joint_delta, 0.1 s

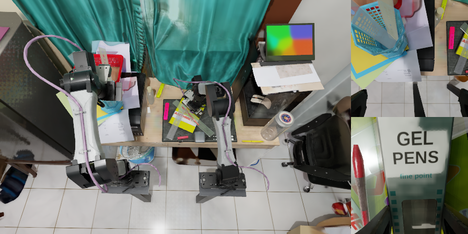R joints 12 144 94 -34 -4 -34, 449 -113 38, 8 9 -99, 72 -70 0, 47. L joints 14 74 90 -78 5 11, 274 271 436, 46 2 -89, 2 -100 -1, 90. Camera -154 3 1081, 46 0 -89, 2 -100 1

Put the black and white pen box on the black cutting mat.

R500500500500500500496
